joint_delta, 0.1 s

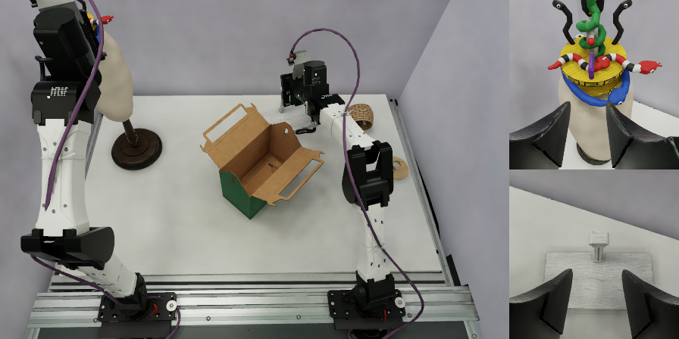R joints 13 134 118 -12 -5 -3, 636 -134 167, 84 30 -45, 34 -94 0, 55. L joints -2 95 127 -37 -27 -1, 447 373 506, 89 45 -8, 45 -89 -3, 40. Camera -154 3 952, 53 -1 -85, -1 -100 1

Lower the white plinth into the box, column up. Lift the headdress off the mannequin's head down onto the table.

R500495496503500500501 L514511526538533507501
